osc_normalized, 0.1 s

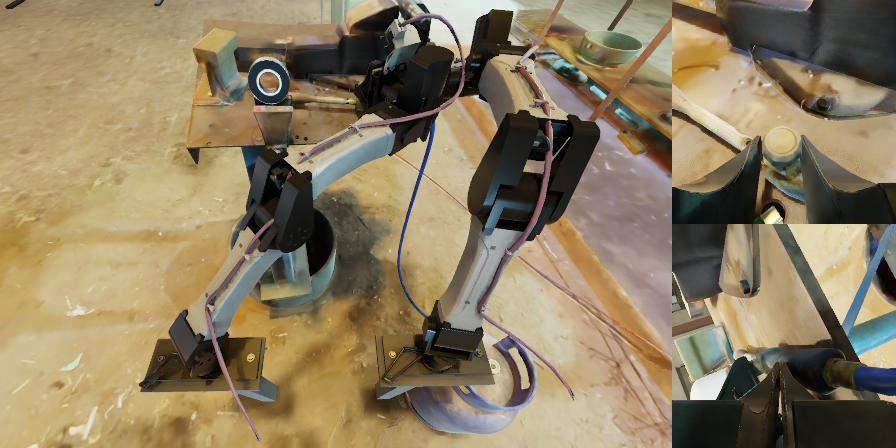R 504 -184 998, 66 58 -49, -35 -34 -87, 0. L 499 -97 1018, 85 52 0, 52 -85 -2, 28. Camera -113 -20 1352, 58 -2 -81, -2 -100 1

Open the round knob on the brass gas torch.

[0.000, 0.000, 0.000, 0.000, 0.000, 0.000, 1.00, 0.000, -0.003, 0.012, -0.008, -0.015, -0.010, 0.04]
